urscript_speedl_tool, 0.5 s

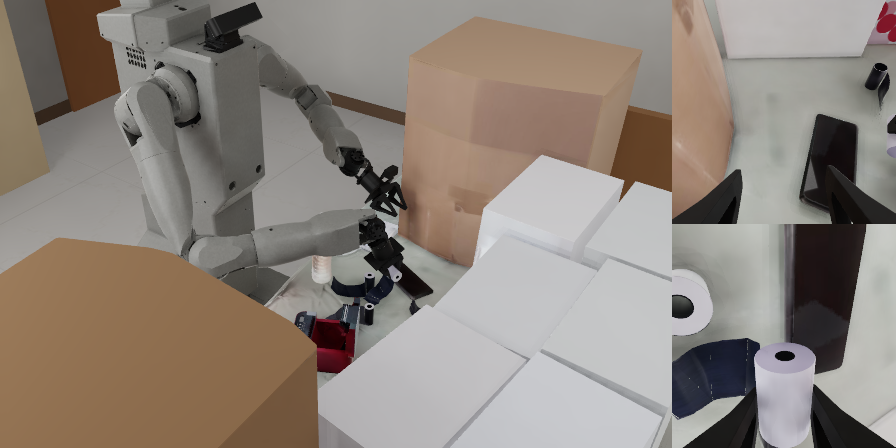R 164 1227 1547, 34 92 20, 80 -39 46, 31. L 192 1132 1730, 68 46 -58, -65 0 -76, 51. Camera 1315, 0 56 83, 100 0 0

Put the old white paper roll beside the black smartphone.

speedl(in_tool([-0.016, -0.040, 0.076, 0.01, -0.01, 0.04]), a=5) # right
rq_move(182) # right
speedl(in_tool([0.000, 0.000, 0.000, 0.00, 0.00, 0.00]), a=5) # left
rq_move(108) # left
